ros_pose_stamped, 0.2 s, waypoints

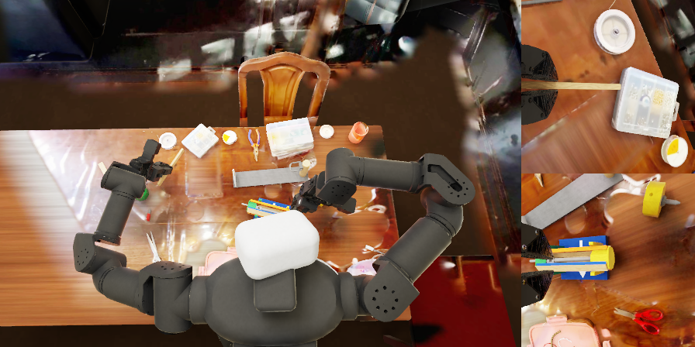R 284 -92 225, 1 27 -96, -96 28 7, 12. L 513 410 60, 44 -25 -87, -50 -86 -1, 8. Camera 28 25 1325, 33 0 -94, -2 -100 0
right_pose: {position: {x: 0.2842, y: -0.0916, z: 0.2250}, orientation: {x: -0.590, y: 0.796, z: 0.105, w: 0.085}}
right_gripper: {position: 0.0123}
left_pose: {position: {x: 0.5127, y: 0.4102, z: 0.0599}, orientation: {x: 0.932, y: -0.253, z: 0.251, w: 0.064}}
left_gripper: {position: 0.0085}

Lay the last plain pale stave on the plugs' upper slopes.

right_pose: {position: {x: 0.2842, y: -0.0916, z: 0.2252}, orientation: {x: -0.590, y: 0.797, z: 0.101, w: 0.081}}
right_gripper: {position: 0.0118}
left_pose: {position: {x: 0.4755, y: 0.3295, z: 0.1272}, orientation: {x: 0.886, y: -0.380, z: 0.258, w: 0.070}}
left_gripper: {position: 0.0000}
